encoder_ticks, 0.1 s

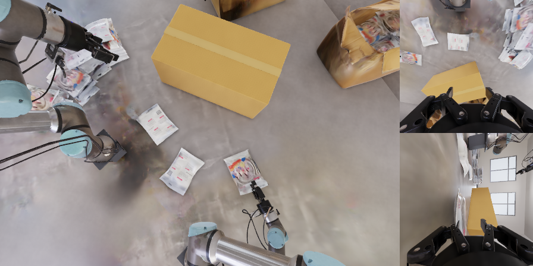R joints 41 -37 124 -112 -29 -68, 464 -354 85, 37 91 -20, 8 19 98, 60. L joints 72 -126 112 -103 -83 -15, 372 441 613, 46 -1 -89, 1 100 -1, 87. Camera 307 -76 1165, 14 14 -98, 70 -71 0
2519,1625,3456,777,1718,1279,60,2872,613,3320,881,1109,1879,87

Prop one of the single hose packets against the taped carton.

2530,1604,3474,747,1723,1310,60,2872,613,3320,881,1109,1879,88
